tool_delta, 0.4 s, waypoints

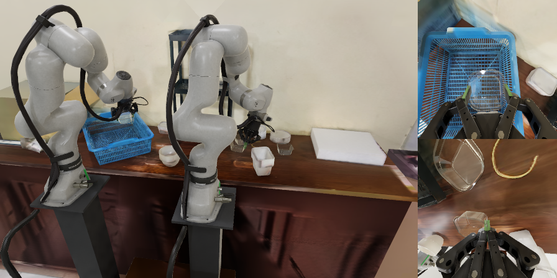R 201 740 1244, -26 97 -6, 90 22 -38, 1. L -489 645 1406, -24 86 45, 86 -2 51, 83. Camera 799, 0 49 87, 100 0 0

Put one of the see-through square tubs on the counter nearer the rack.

R539552511496490480499 L489495502501494502461
